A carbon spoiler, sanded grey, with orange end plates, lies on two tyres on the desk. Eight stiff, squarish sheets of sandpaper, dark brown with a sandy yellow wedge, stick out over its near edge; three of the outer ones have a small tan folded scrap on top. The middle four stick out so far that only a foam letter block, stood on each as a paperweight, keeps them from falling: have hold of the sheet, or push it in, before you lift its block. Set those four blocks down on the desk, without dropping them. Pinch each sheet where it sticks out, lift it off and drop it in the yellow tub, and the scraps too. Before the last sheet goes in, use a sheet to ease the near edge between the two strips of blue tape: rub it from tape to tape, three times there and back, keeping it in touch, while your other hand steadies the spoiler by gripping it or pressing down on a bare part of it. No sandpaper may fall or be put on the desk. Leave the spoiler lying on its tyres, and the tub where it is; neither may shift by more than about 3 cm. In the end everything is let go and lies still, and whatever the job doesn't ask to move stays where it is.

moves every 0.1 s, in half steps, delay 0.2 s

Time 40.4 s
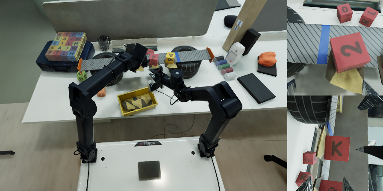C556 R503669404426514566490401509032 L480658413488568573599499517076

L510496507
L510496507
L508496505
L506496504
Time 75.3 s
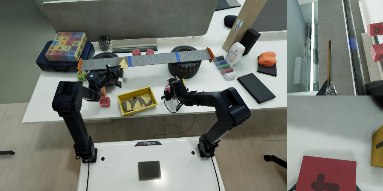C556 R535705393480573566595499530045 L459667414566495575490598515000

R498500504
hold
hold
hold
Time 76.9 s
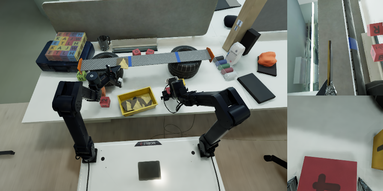C556 R535704393480572566595499531064 L459667414566495575490598515000

R515450493499504510500
R522452498501508518500
R532460506502512528500
R535466515501514534500
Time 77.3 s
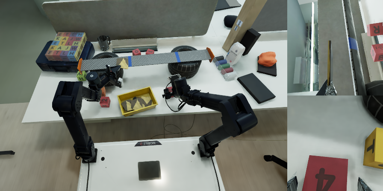C556 R537697392478570567596502529064 L459667414566495575490598515000

R541472521503516538500
R540470525505516540500
R542472525507516541500
R542472527507516543500
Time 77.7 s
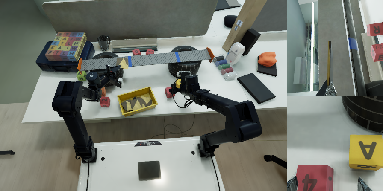C556 R546690396470563572595524518064 L459667414566495575490598515000

R544474527507516543500
R544474529507514543500
R546478530507514543500
R546476530507516543500
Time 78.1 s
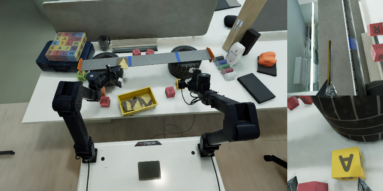C556 R555686401465552578588547509064 L459667414566495575490598515000

R546476530507516545500
R548476532509516545500
R548478532509516545500
R548476532509516543500
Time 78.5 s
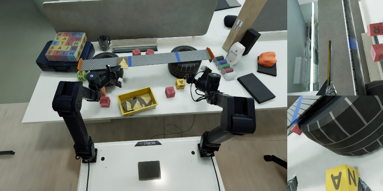C556 R564684406462540583575566502064 L459667414566495575490598515000

R548476532507516543500
R550474534509516543500
R549474536509516543500
R550474534509516543500
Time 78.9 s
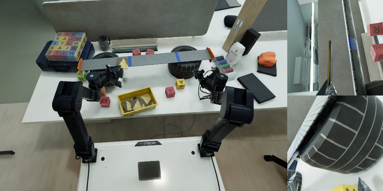C556 R575681413464526590552585496064 L459667414566495575490598515000

R549476536509514541500
R547478536509514541500
R545482538509516541500
R545482538509516541500
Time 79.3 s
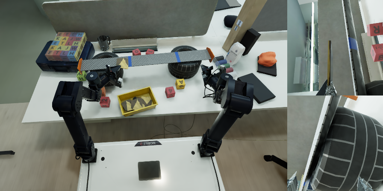C556 R585679419469514594528596495064 L459667414566495575490598515000

R539486541507516535500
R533488545506514531500
R519492546504510522500
R507494541503506514500
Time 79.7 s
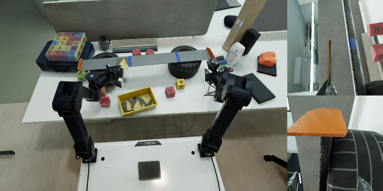C556 R592678427477504597506600497064 L459667414566495575490598515000

R500494532503504508500
R503496518502504504500
R501496516
R501496518
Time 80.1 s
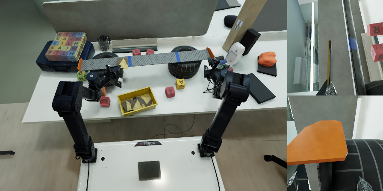C556 R592678433479502598500600498064 L459667414566495575490598515000

R500498520
R499502518
R499500518
R499500518
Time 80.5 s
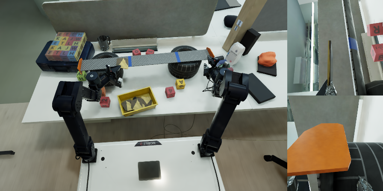C556 R592677436479501598500600499064 L459667414566495575490598515000

R501500512
R502500506
R502500504
hold
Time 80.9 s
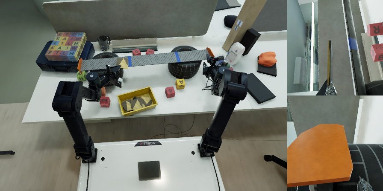C556 R591677438479502598500600498064 L459667414566495575490598515000

hold
hold
hold
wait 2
R500500500500500502460 L500518500
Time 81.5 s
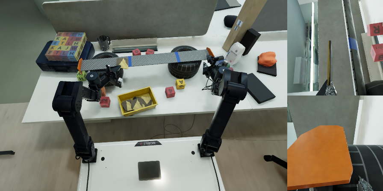C556 R591677438480502598500600498064 L459667414566495575490598515000

R500500500500500500460 L500536500
R500500500500500500460 L498538498
R500500500500500500469 L498528498
R500500500500500500482 L498520500
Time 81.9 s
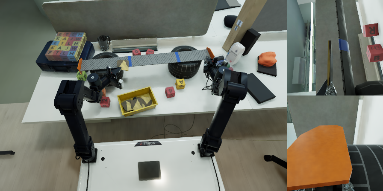C556 R591677438480502598499600498019 L459672414566496575490599513000

R500504500500500500486 L500520500
R500504500500500500486 L530518502
R500502500500500500486 L558518502
L578518502494504502500
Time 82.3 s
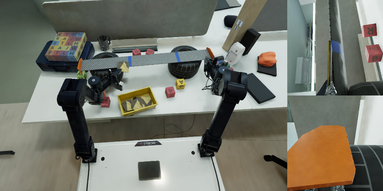C556 R591677438480501598500600499015 L460674415565493575491598517000

L578518504492504501500
L575518510494504502500
L575516510494502504500
L573516510494502504500
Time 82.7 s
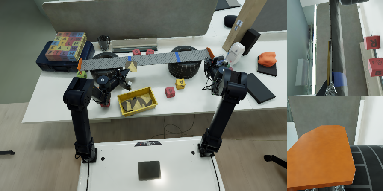C556 R591677438480501598500600499015 L474674415567493574492598517000

L575516510494502504500
L573516510494502504500
L574516508494502504500
L573516510494502504500
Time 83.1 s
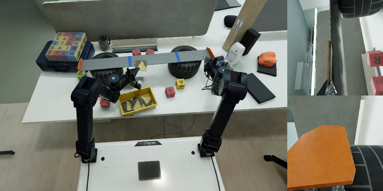C556 R591677438480501598500600499015 L490674417569493572492598517000

L573516510494502504500
L573516510494502504500
L575516510496502506500
L573516510496502506500
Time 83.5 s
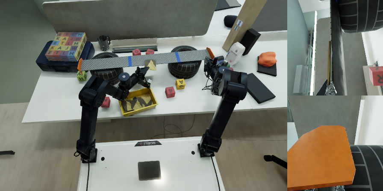C556 R591677438480501598500600499015 L505675419571493570493598516000

L573516510496502506500
L576516508494502506500
L576516508494502506500
L576516508496502506500
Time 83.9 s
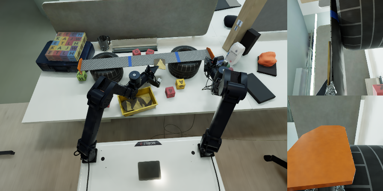C556 R591677438480501598500600499015 L519675421572494569493598516000

L573516510496502506500
L573516510496502506500
L576512508496502506500
L576510508496502506500
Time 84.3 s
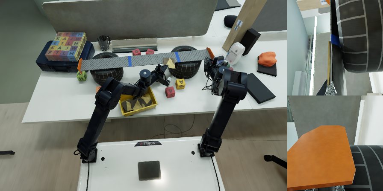C556 R591677438480501598500600499015 L534675422573494568493599516000

L574508508496502506500
L514504507496500506500
L456498505498496504500
L423494506
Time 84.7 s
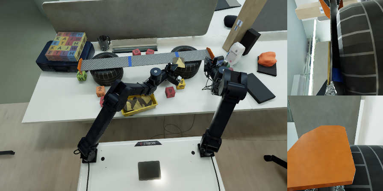C556 R591677438480501598500600499015 L546675423575496567492599515000

L443494512500494502500
L441496508500494502500
L432498499500494502500
L420498498
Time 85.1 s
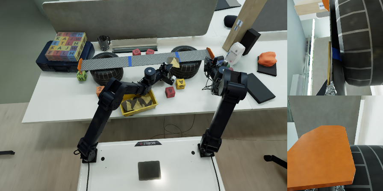C556 R591677438480501598500600499015 L536674423574497567492599514000

L414498501500494500500
L414500499500492500500
L418500498500492500500
L420500498500494500500
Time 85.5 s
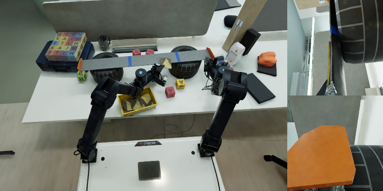C556 R591677438480501598500600499015 L521674421573497568491599514000

L416502498
L416502498500494500500
L416504498500494500500
L418504496498494502500
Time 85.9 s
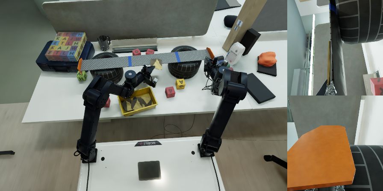C556 R591677438480501598500600499015 L506674419572496570491599515000

L418504496498494502500
L418506498498494500500
L416506496498494500500
L416506496498492500500
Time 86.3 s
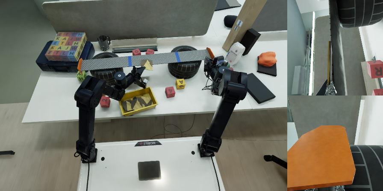C556 R591677438480501598500600499015 L492674418571495571491598515000

L416506496498492502500
L416506496498494502500
L416508498498494502500
L418508496498494500500
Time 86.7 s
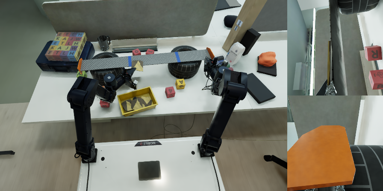C556 R591677438480501598500600499015 L477674416569495572491598516000

L418512494496494500500
L416512496496494500500
L474514498496494502500
L534516501494496502500
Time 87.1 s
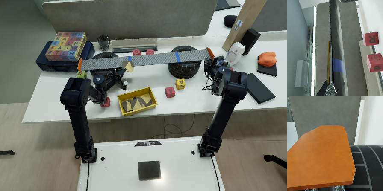C556 R591677438480501598500600499015 L463674415568493573491598517000

L568518501494498502500
L578518502494504502500
L576516508494502502500
L573516510494502502500
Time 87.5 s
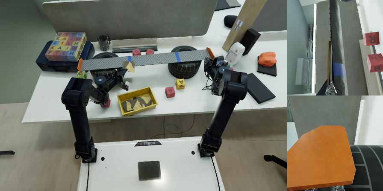C556 R591677438480501598500600499015 L472674415567493574492598517000

L575516510494502504500
L573516510494502504500
L573516510494502504500
L573516510494502504500
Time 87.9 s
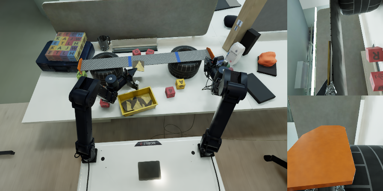C556 R591677438480501598500600499015 L487674417569493572492598517000

L575516510494502504500
L573516510494502504500
L573516510496502506500
L573516510496502506500
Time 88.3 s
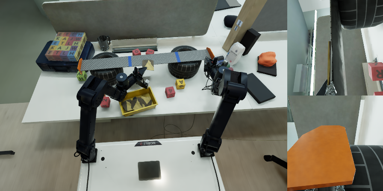C556 R591677438480501598500600499015 L501675418570493571493598516000

L574516508496502506500
L576516508494502506500
L575516510494502506500
L573516510496502506500
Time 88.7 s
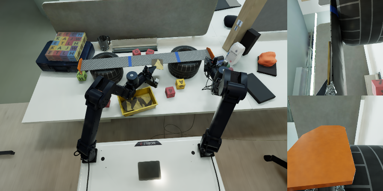C556 R591677438480501598500600499015 L515675420572494569493598516000

L573516510496502506500
L573516510496502506500
L570516507496502506500
L544516503496500506500
